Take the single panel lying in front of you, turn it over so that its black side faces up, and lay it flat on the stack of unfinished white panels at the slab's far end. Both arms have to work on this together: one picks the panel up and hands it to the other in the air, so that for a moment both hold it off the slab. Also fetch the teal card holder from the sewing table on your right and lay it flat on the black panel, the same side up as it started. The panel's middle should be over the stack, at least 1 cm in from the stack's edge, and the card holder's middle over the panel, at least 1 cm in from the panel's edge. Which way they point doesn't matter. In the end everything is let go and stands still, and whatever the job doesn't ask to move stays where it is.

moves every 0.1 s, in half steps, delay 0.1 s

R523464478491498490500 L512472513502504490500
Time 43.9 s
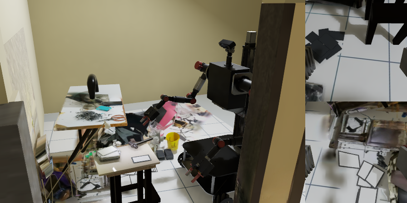C520 R478748790430565471464503593070e594711841 L560764614432569474465500594070e679714654 E500534

R541426464481496482500 L529452532505508481500
R545416459477494481500 L532444535506508479500
R547416459478494479500 L534444536504510478500
R545414457478494479500 L532442535504510478500
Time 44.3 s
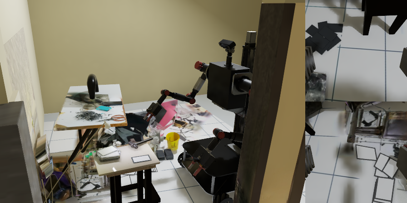C520 R489733782443571458463523590070e590710838 L566751620442579480470503595070e676713649 E500534

R545414457478494479500 L530444534506508479500
R545414457478494479500 L532444535506510479500
R545416457477494481500 L529442536506510479500
R547416457477494481500 L530440534506510479500
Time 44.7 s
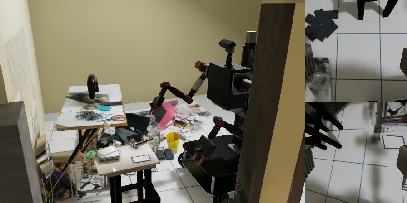C520 R499718772455571445464542584070e584708832 L572740626453587485476504597070e667712645 E500534

R547416457478494479500 L530438534503510480500
R545414457479494482500 L529440536503510480500
R545412457479494482500 L529440536506510479500
R545414457478494479500 L528438535506510479500
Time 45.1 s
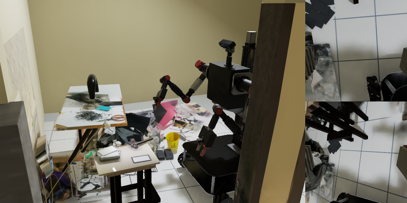C520 R510700762469567432469561573070e577703823 L578727633466594490483505599070e652708643 E500534

R548414456477494481500 L528438535505510481500
R548414456477494481500 L528440535505510481500
R546414455478494479500 L528438534504510478500
R546414455477494481500 L530438534504510478500
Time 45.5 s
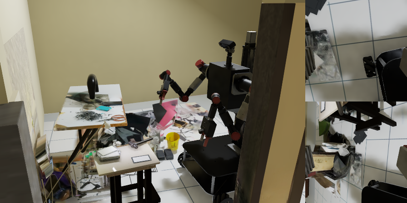C520 R521682752483558420478577560070e572697812 L584713640480598495490503599070e635700643 E500534

R548416456477494481500 L529438536505510481500
R547416457478494479500 L529438536506512479500
R547414457478494479500 L534436529504516478500
R526452475486498491500 L522460516501510485500e479444439
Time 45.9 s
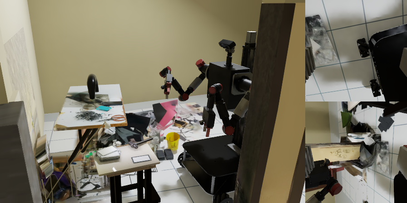C520 R532664741495545411490589545070e571690801 L590699648495600500496500600070e623688636 E500534

R503488497 L506490502499506496500
R497498503
R497498503 L504504501
R497498503 L503504503
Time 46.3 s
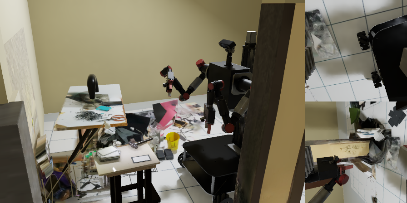C520 R535659739498541409492591541070e572688797 L592696649499600500499500600070e620681629 E500534

R495498502 L503502503
R497498503
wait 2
B505502501
B509503502
B514505504
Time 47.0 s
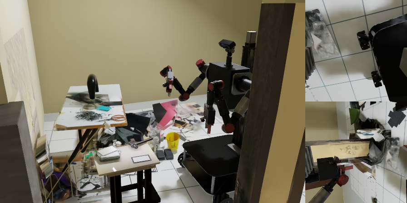C520 R534659739497541409492591541070e571688797 L592696649499600500499500600070e620682628 E500534

B517506504
B518506505
B518506506
B517506506
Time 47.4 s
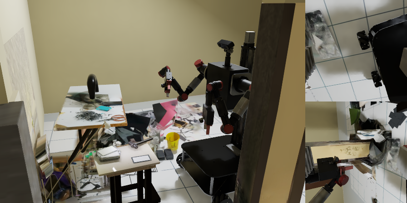C520 R531659735498541409492591541070e567688794 L589696646499600500499500600070e618682626 E500534

B517507506
B517507506
B518507506
B518506505
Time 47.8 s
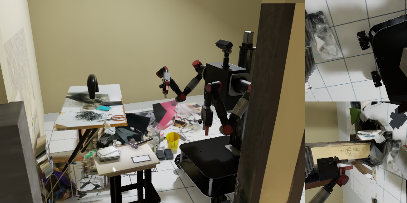C520 R527659730499541409491591541070e562688789 L586696642499600500497500600070e615682622 E500534

B518506506
B518506506
B518506506
B518506505
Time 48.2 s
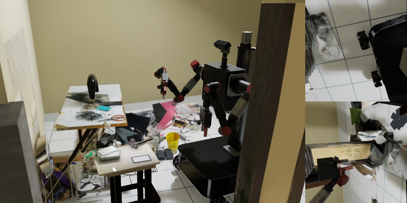C520 R524659726500541409491591541070e559688786 L584696638499600500496500600070e613682619 E500534

B518506505
B517506506
B517507506
B517507506
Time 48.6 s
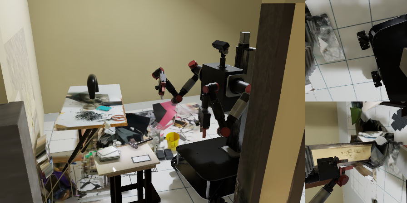C520 R519659721501541409490591541070e554688781 L581696634499600500495500600070e610682615 E500534

B518507506
B518506506
B518506505
B518506505
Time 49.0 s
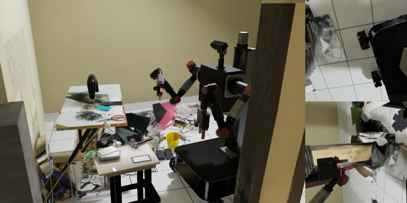C520 R516659717502541409490591541070e550688777 L579696630499600500494500600070e608682611 E500534

B518506506
B518506506
B518506506
B518506506
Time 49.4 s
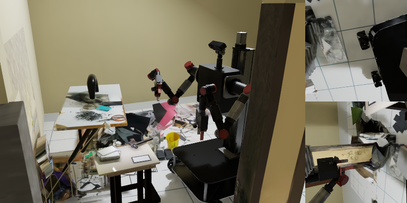C520 R512659712503541409489591540070e545688773 L576696626499600500493500600070e605682607 E500534

B517506506
B517506506
B517507506
B518507506
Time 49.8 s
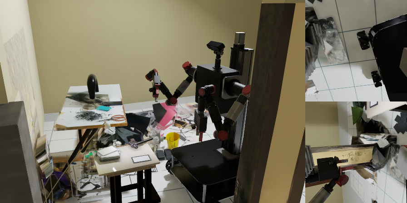C520 R509659707504541409489591540070e541688768 L573696622499600500492500600070e603682604 E500534

B518507505
B518506505
B518506506
B518506506
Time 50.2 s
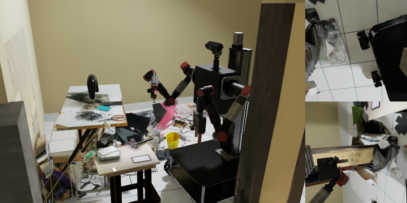C520 R506659703505541409489591540070e537688764 L571696618499600500491500600070e601682600 E500534

B518506506
B518506506
B518506506
B518506506
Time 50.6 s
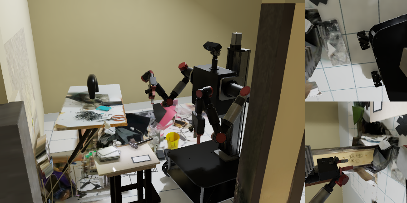C520 R502659698506541409488591540070e533688760 L568696614499600500489500599070e598682596 E500534

B518506506
B518506505
B517506505
B517506506
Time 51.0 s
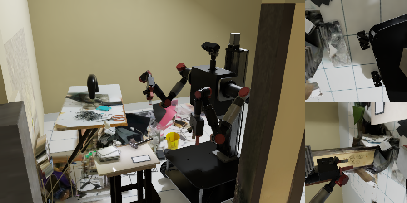C520 R499659693507541409488591540070e529688756 L566696610499600500488500599070e596682593 E500534

B517507506
B518507506
B518507506
B518506506
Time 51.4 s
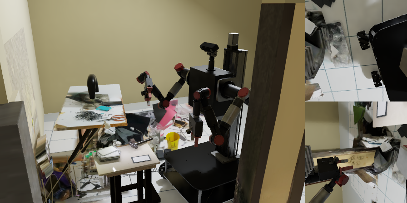C520 R495659688508541409487591540070e525688751 L563696606499600500487500599070e594682589 E500534

B518506505
B518506506
B518506506
B518506505
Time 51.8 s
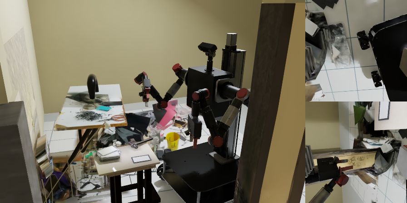C520 R492659683509541409487591540070e521688746 L561696602499600500486500599070e592682585 E500534

B518506506
B518506506
B518506506
B518506506
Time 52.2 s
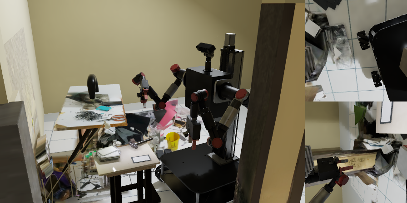C520 R489659678511541409486591539070e517688741 L559696598499600500485500599070e590682581 E500534

B518506506
B517506506
B517506505
B517506505
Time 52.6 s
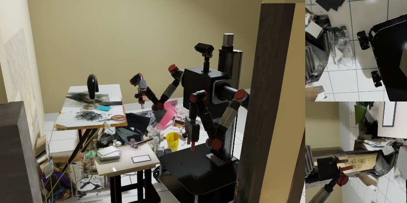C520 R486659674511541409486591539070e513688737 L557696594499600500484500599070e588682578 E500534

B518506506
B518506506
B518506506
B518506506
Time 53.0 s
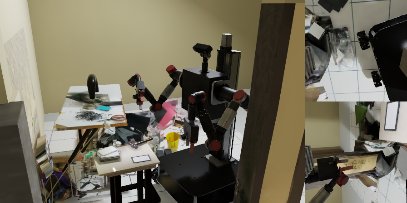C520 R483659668513541410485591539070e509688732 L554696589499600500483500599070e586682574 E500534

B518507506
B518507505
B518506505
B518506506
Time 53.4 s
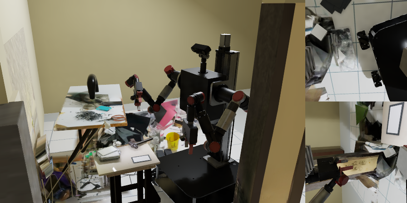C520 R480659664513541410485591539070e506688728 L552696586499600500482500598070e584682570 E500534

B518506506
B517506506
B518506506
B518506506
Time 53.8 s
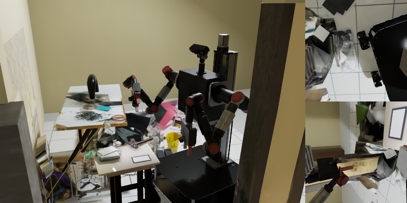C520 R477659659514541410484591539070e502688723 L550696581499600500481500598070e582682567 E500534

B518506506
B518506505
B517506505
B517506506
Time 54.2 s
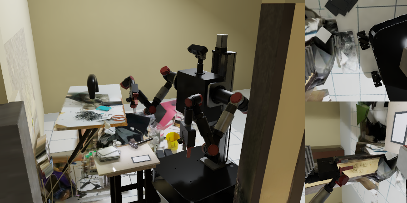C520 R474659654515541410484591539070e499688719 L548696577499600500480500598070e580682563 E500534

B517506506
B518506506
B518506506
B518506506
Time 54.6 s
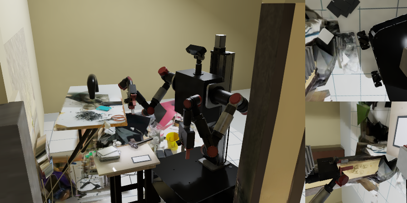C520 R471659649516541410484591538070e495688714 L546696573499600500478500598070e578682559 E500534

B518506506
B518506506
B513505504
B508503502
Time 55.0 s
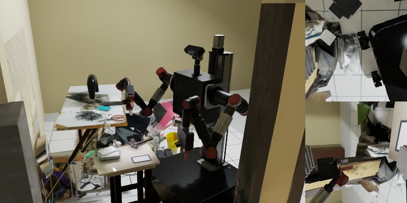C520 R468659643518541410483591538070e492688709 L544696568499600500477500597070e577682555 E500534

hold
hold
hold
E443595
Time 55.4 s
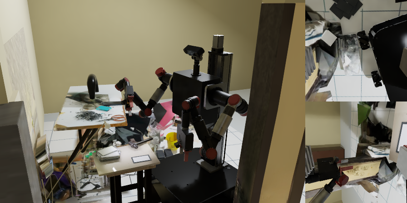C520 R468659643518541411483591538070e491688708 L544696568499600500477500597070e576682554 E497538

E443595
E480548
E498509
hold
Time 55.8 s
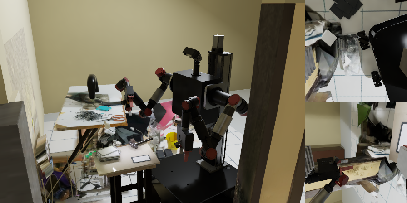C520 R468659643518541411483591538070e491688708 L544696568499600500477500597070e576682554 E489553

hold
L494500504e497500503
L478504519503498499500e488496508
L458508537508498497500e478494519
L439512553510498495500e465490529
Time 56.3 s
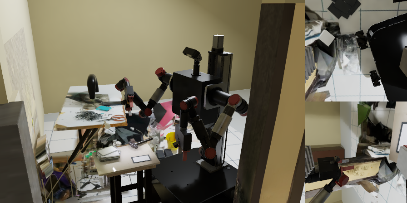C520 R468659642518541411483591538070e491688708 L541697571500600502477498597070e574681556 E489553

L425516567508498495500e458486535
L415518576506498496500e454480542
L411522581504498495500e451478550
L410526583501496496500e449474553
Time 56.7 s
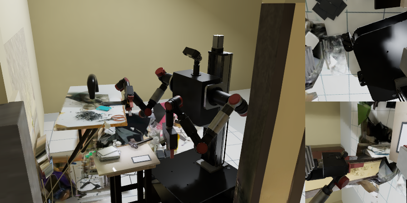C520 R468659642518541411483591538070e491688708 L524701586505600508475494597070e565678564 E489553

L411528581496496499500e452470557
L416528573493498502500e454468557
L423528565490500503500e459466555
L431526555486500503500e464466555
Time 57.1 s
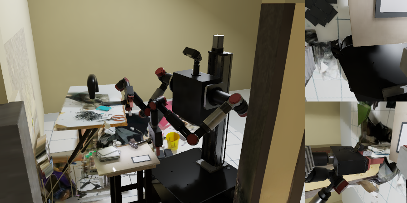C520 R468659642518541411483591538070e491688708 L503709604505600503472498596070e554671577 E489553

L440522543485500505500e470468549
L453516533490500505500e478474539
L466510521492500505500e484480530
L480506512494500504500e491488518
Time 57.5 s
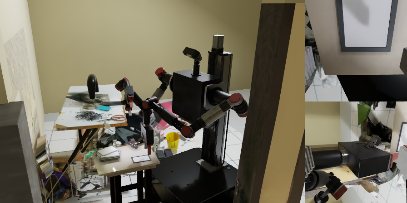C520 R468659642518541411483591538070e491688708 L493713611502600494472506596070e549666585 E489553

L492502503e497494507
hold
hold
hold
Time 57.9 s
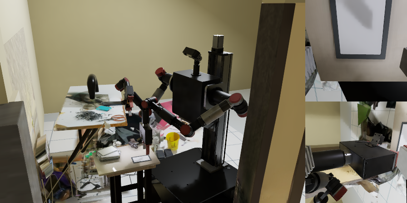C520 R468659642518541411483591538070e491688708 L491713612501600493472507596070e549665587 E489553

hold
L499502502
L497504501
L498506499
L498506499
L497506501e502510518
L497508501e501510520
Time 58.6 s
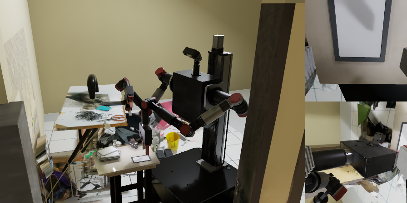C520 R468659642518541411483591538070e491688708 L490714611500600493472507596070e549665587 E489553

L499508502
L500506500
L500506500
L497508501
